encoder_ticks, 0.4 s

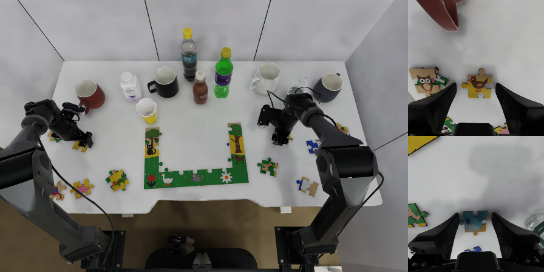R joints 3 112 -73 -2 54 -66, 366 -288 13, 1 -1 -100, 95 -32 1, 67. L joints 20 111 -74 0 56 39, 346 431 15, 0 0 -100, -32 -95 0, 81. Camera 0 -8 850, 39 -1 -92, -1 -100 0
2083,3325,1218,2023,2657,1299,67,2274,3308,1206,2047,2683,2492,81

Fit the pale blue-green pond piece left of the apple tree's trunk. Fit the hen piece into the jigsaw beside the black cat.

2083,3325,1218,2023,2657,1299,66,2273,3305,1217,2047,2671,2491,81
